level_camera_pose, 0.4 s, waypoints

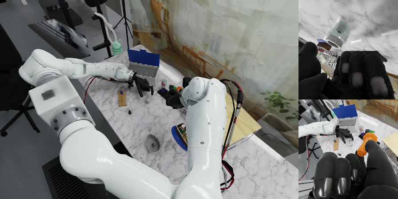R 133 580 469, 36 52 78, 75 -65 9, 14, tips 7 -129 190, 20 -144 183, 11 -119 114, 15 -111 103, 21 -115 96. L -21 897 711, 17 60 -78, 96 9 27, 57, tips -46 121 204, -36 185 204, -11 118 119, -7 114 105, 2 117 92. Camera 964, 0 80 60, 100 0 0
R533645367536552578575435509014t500500500i500500500m500500500r500500500l500500500 L495724428517560422596509527057t500500500i500500500m500500500r500500500l500500500

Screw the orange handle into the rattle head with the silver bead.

R533645367536552578575435509000 L495729427517560422596509527060
